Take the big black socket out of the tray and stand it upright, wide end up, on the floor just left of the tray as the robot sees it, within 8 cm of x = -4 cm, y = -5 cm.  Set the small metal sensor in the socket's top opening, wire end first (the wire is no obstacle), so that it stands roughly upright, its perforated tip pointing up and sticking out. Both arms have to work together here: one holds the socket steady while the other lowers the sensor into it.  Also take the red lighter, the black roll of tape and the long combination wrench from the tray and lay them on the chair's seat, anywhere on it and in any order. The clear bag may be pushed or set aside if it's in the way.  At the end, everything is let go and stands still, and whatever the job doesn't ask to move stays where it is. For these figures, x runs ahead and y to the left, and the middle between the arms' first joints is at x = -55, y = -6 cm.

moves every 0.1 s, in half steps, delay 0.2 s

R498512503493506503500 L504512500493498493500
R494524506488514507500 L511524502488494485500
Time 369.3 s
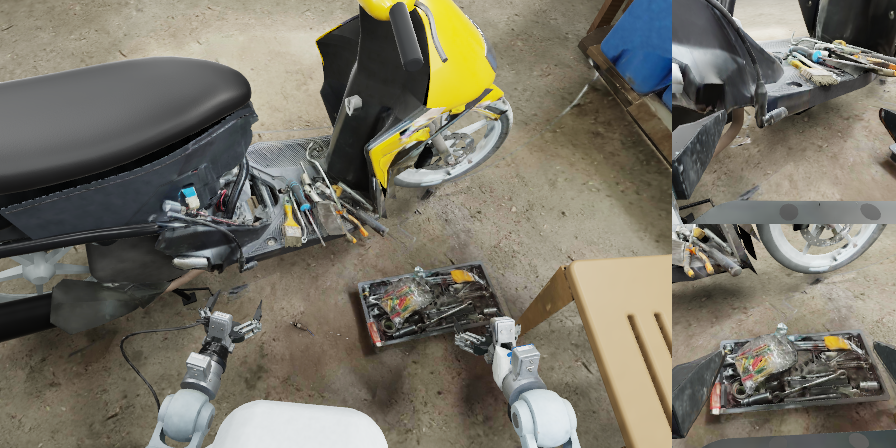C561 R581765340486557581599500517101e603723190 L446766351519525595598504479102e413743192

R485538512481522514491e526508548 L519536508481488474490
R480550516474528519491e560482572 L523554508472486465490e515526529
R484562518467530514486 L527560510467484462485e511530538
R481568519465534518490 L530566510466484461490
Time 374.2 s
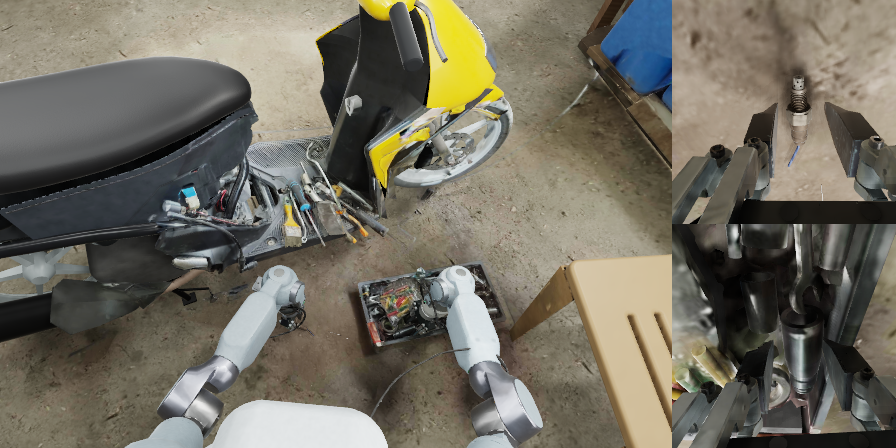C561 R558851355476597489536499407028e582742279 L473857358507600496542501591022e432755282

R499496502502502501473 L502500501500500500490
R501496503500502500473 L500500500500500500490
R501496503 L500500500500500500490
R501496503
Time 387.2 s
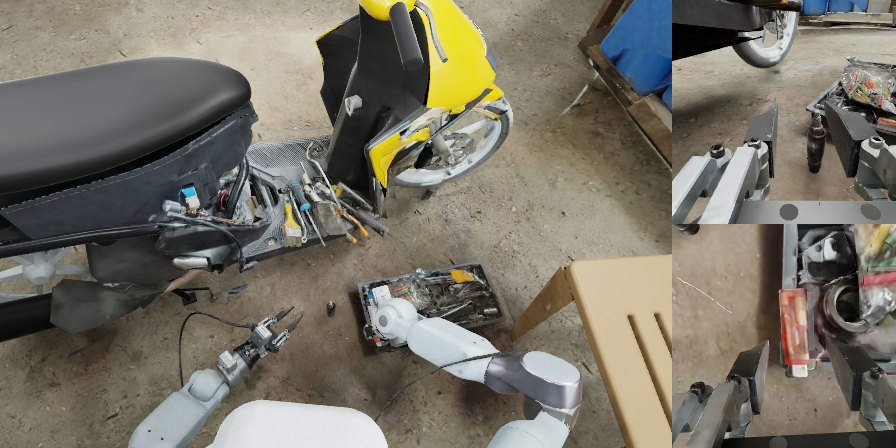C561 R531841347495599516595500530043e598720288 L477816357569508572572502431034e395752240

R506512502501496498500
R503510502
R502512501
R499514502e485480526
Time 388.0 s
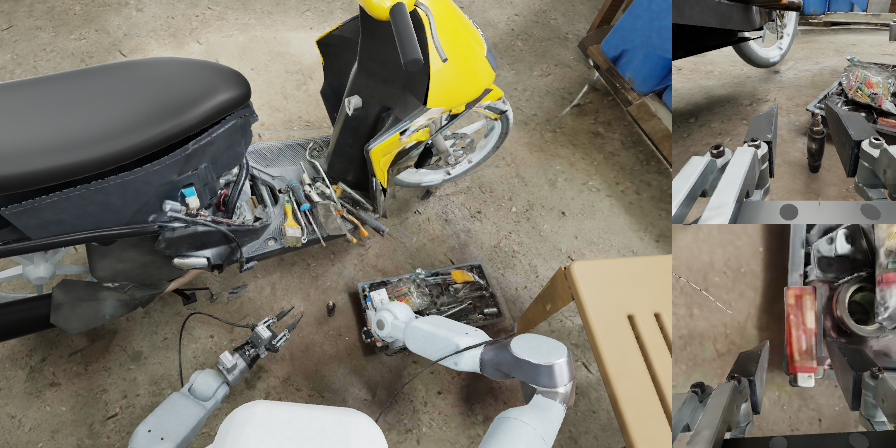C561 R531846348495599516595500531043e595715295 L477816357569508572572502431034e395752240

R501508498500500500460e490488515
R502504497498500499460e493486515
R503500502499500497470
R501500503501500498479
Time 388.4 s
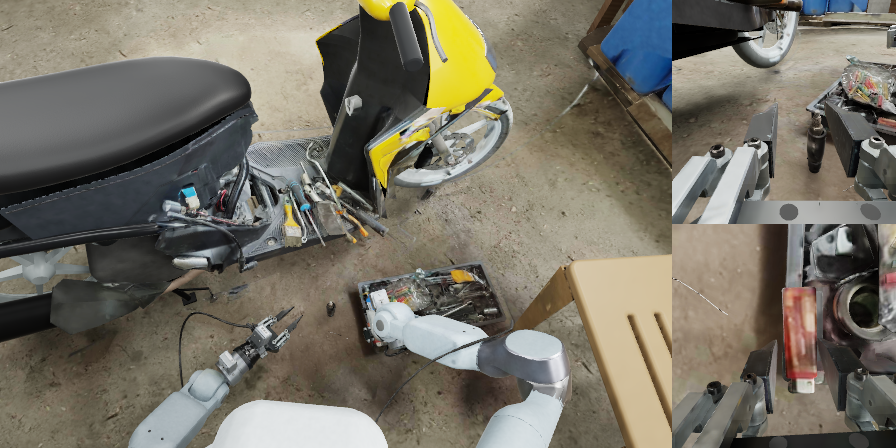C561 R531847347495599516595500531022e594715296 L477816357569508572572502431034e395752240

R500500500500500500479
R500500500500500500479
hold
hold
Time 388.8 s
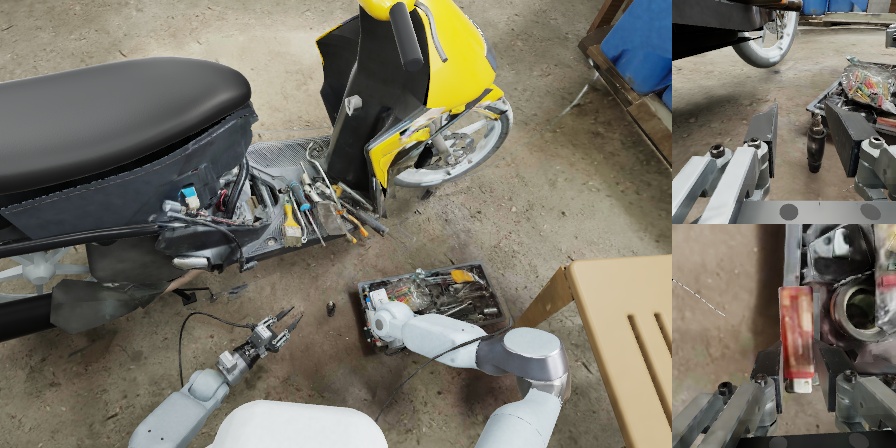C561 R532846347496599516595499531022e595712297 L477816357569508572572502431034e395752240

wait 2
R500474500
R500450500
R500406504
R501378503
R520368510503496502490e550408492
R538372511502492504490e553400484
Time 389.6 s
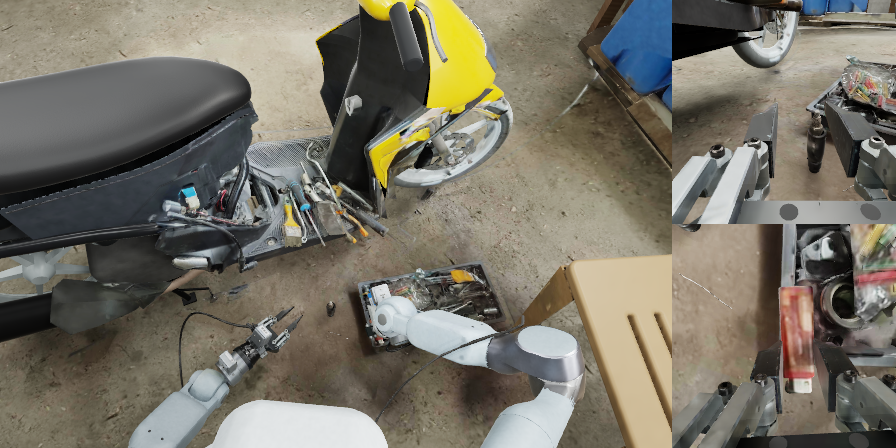C561 R533831347497599515595498531022e600705295 L477816357569508572572502431034e395752240

R571382512500490500490
R582392513500488500490
R587396516503488499490
R592394517501490498490e514338483
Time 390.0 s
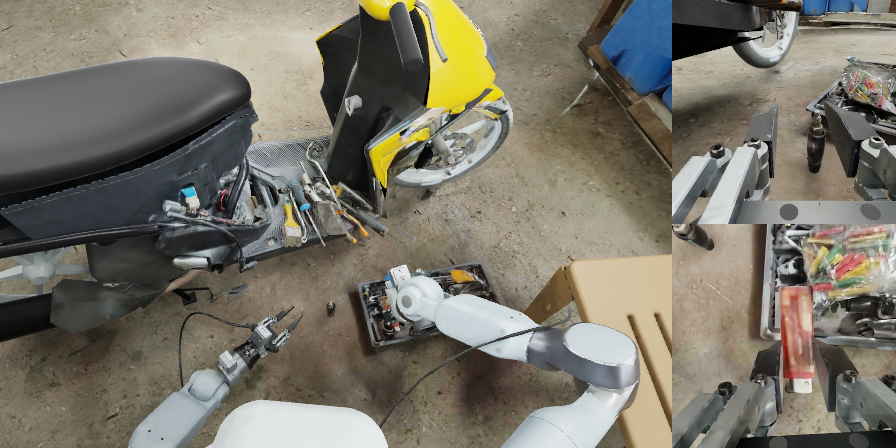C561 R544807350494599515593500538022e610684291 L477816357569508572572502431034e395752240

R595394519501488498490e496332481
R601394520502488497490
R601394518502490497490
R598396518501492498490e478384460
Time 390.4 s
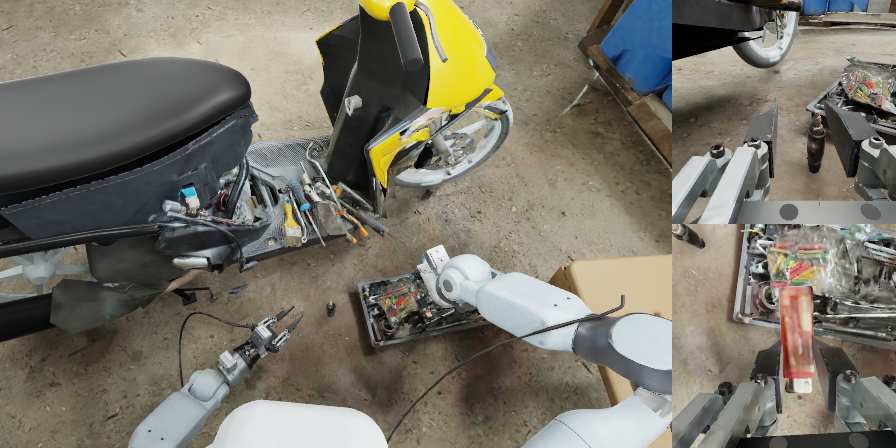C561 R562786353492599515589500546022e612656285 L477816357569508572572502431034e395752240

R600396519501492498490e476398460
R600394522502490497490
R598394521502492497490
R595394519501492498490e486446462
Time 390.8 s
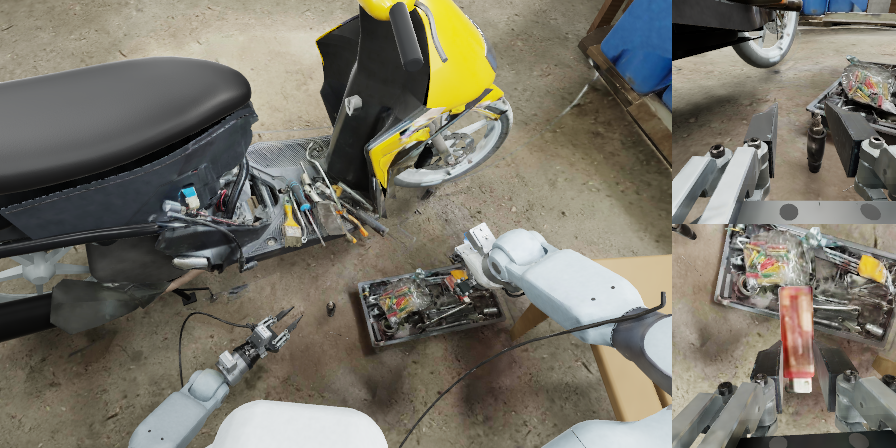C561 R581765355491599514584500554022e609636277 L477816357569508572572502431034e395752240

R597394520503492499490e477446473
R600394522503492499490
R609404516501490498490
R617412511501490498490
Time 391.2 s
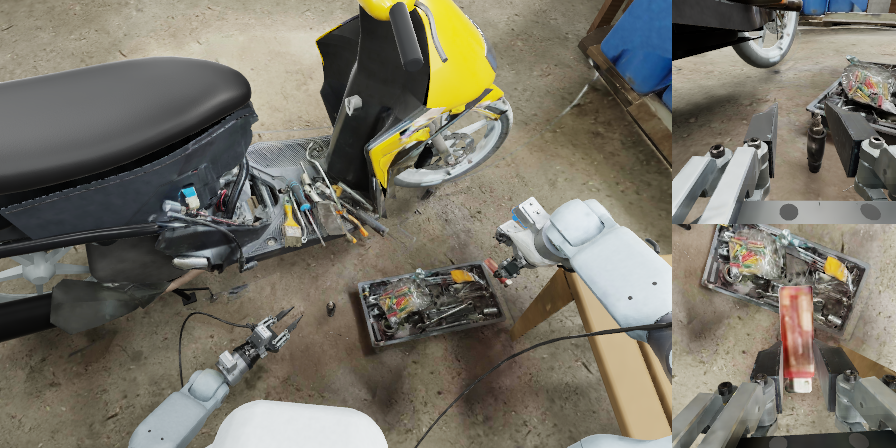C561 R599744358489599513580500560022e607627270 L477816357569508572572502431034e395752240

R629438496501492498490e501496491
R637460484504492498490e517514489
R639490469501492498490
R638506463500492500490
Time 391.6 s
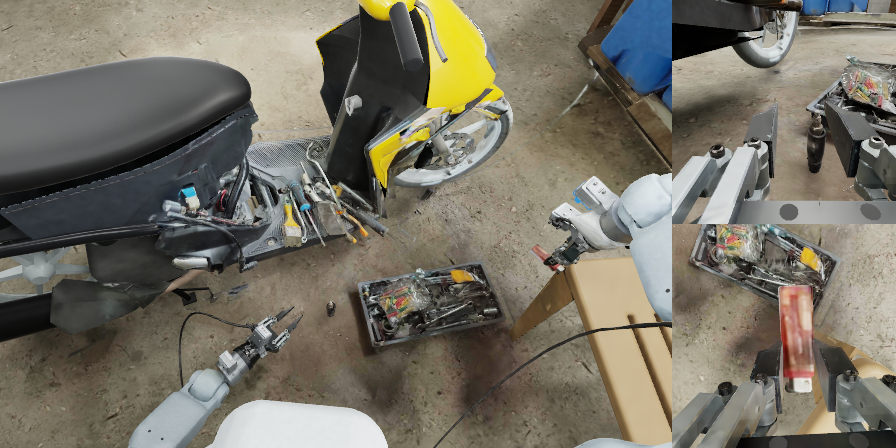C561 R626731356489599513573499569022e608628268 L477816357569508572572502431034e395752240

R614534467500494500490e543558492
R593552474501496498490e542562494
R541552488
R514544497
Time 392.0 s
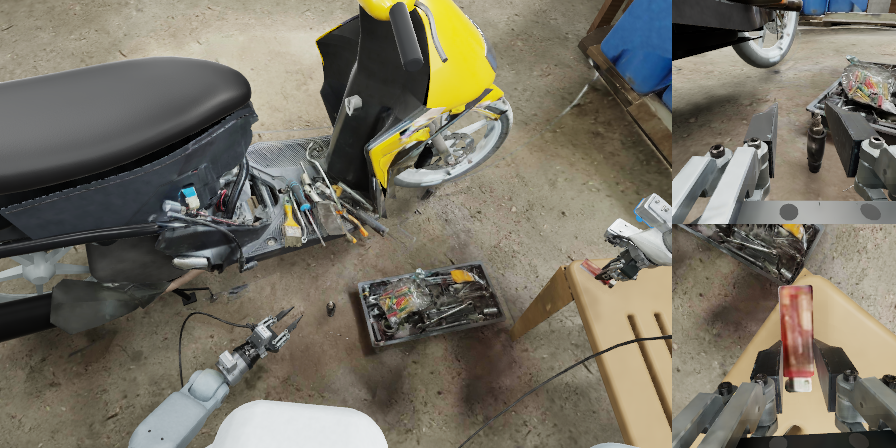C561 R647738350489599512569499572022e614635267 L477816357569508572572502431034e395752240

R499524502500500500516
R498510499499500502516
R500502500501500503513
hold
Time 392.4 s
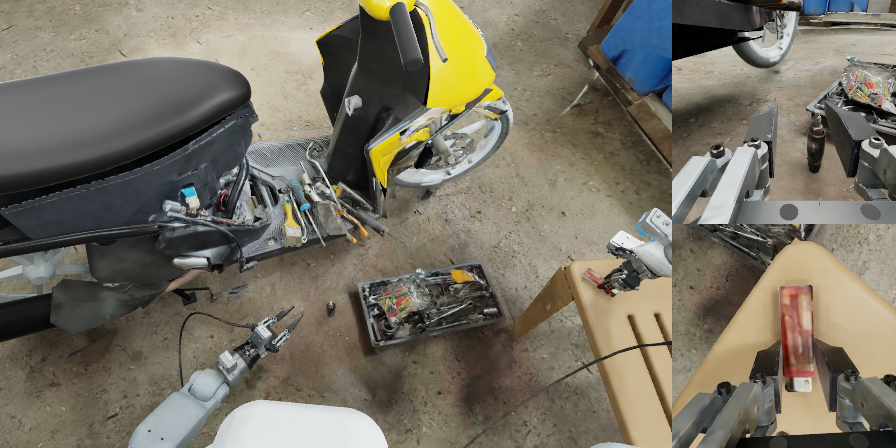C561 R648742350489599512569499572034e616639268 L477816357569508572572502431034e395752240

hold
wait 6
R497472501
R497444501
R456434519500498496500
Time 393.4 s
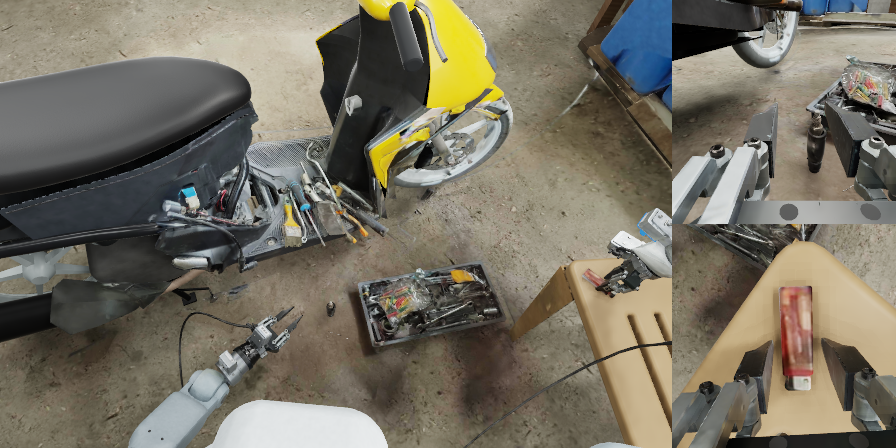C561 R647739350487598512569500572036e615636267 L477816357569508572572502431034e395752240

R413442532499496494500
R373466537498492496500
R365488539498492496500e474470511
R363524528495490497500e480486520
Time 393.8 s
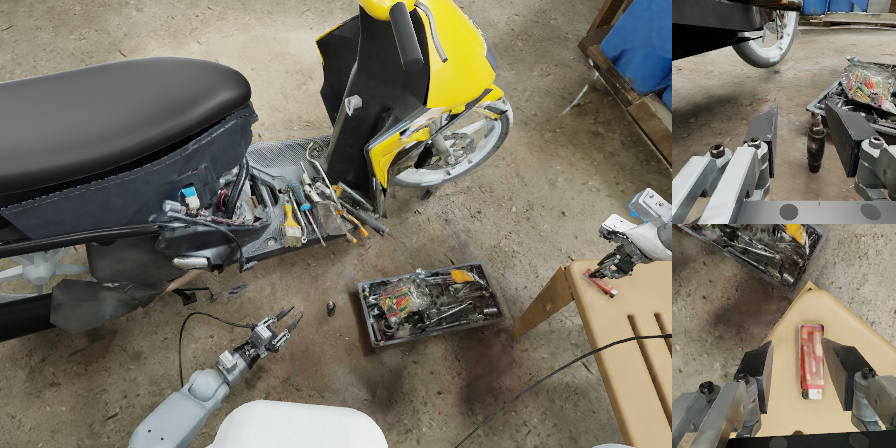C561 R633730355490599512568498573036e611631268 L477816357569508572572502431034e395752240

R366546523495490497500
R381580504495490497496
R395600494496490495500
R407614482495492497495
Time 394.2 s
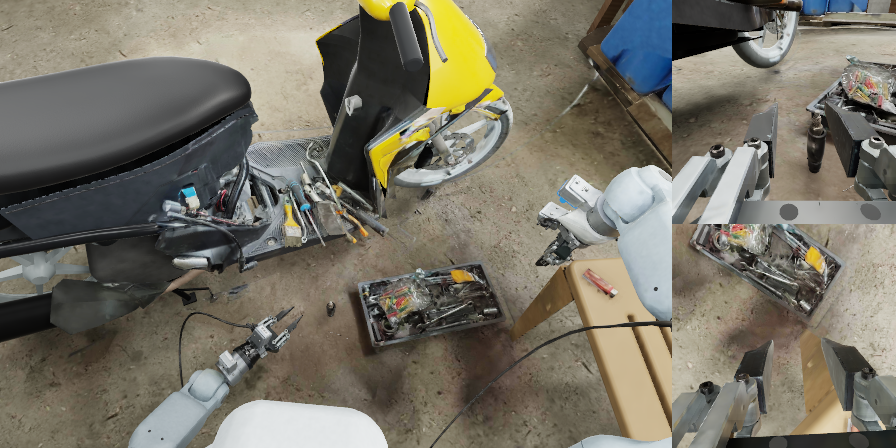C561 R608738361492599510564497577036e607629273 L477816357569508572572502431034e395752240

R408616483494492498500
R412618481495492497500e471524562
R412618481495492497500e462526570
R416618479493490496500
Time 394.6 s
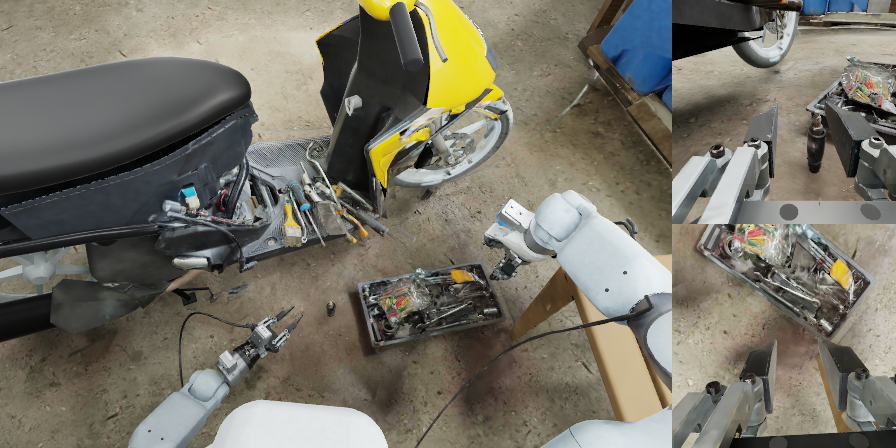C561 R587764359494600508561498579031e604636284 L477816357569508572572502431034e395752240

R419618481493492496500
R414616485496492495500
R415616483496492495500
R413616479495492497495e437562576
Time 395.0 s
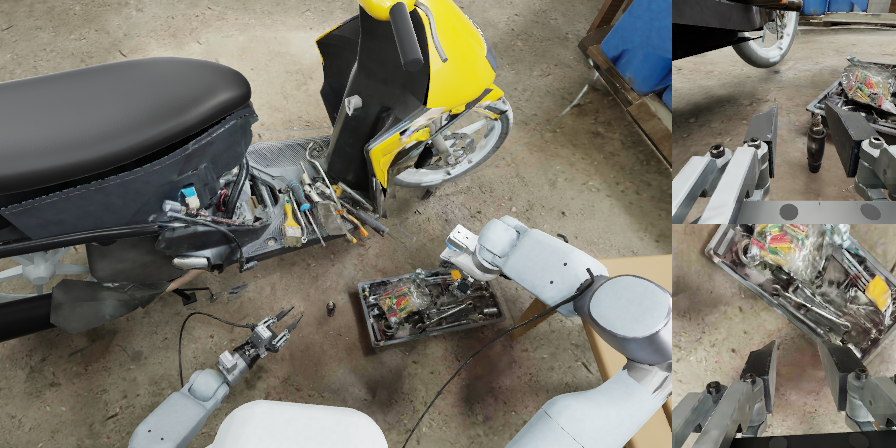C561 R573785357497600505557498582031e596644296 L477816357569508572572502431034e395752240

R416616486495492497495e426566574
R422616488496492495495
R422616488498494496500
R428616489498494496500
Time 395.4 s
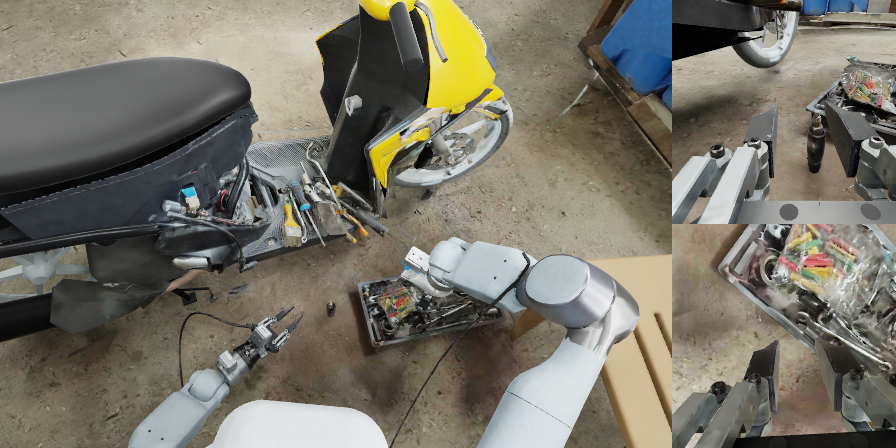C561 R556808354499600502553499585026e585659310 L477816357569508572572502431034e395752240

R436616492498494496500
R460612496
R477606499
R495580504
